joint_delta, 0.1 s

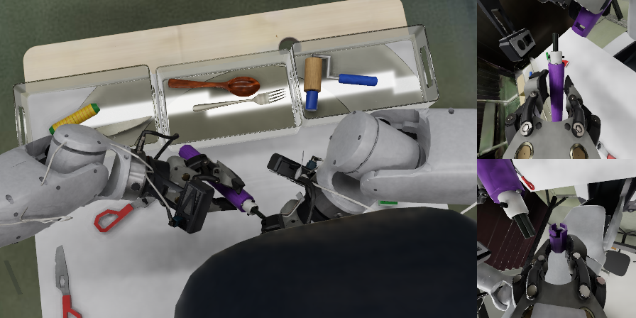R joints -10 -42 -13 -120 89 49 16, 166 -8 260, -44 59 -68, -45 -80 -40, 28. L joints 13 -46 24 -91 84 -18 42, 275 29 217, -27 -88 -40, -78 44 -45, 29. Camera 187 34 1117, 16 -2 -99, -15 -99 0

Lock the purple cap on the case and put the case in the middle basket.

R535503474510444461583472 L489468503534535500541471
